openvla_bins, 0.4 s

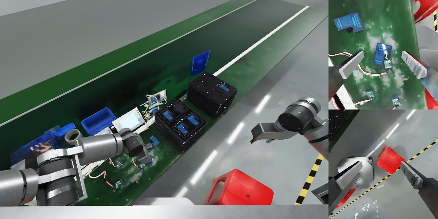R 452 150 736, 1 54 84, 100 -2 0, 67. L -96 253 884, 23 51 83, 44 70 -56, 66. Base. Camera 935, -1 -63 -78

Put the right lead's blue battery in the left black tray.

128 135 130 121 126 128 219 128 138 140 127 136 139 215 128 128 128
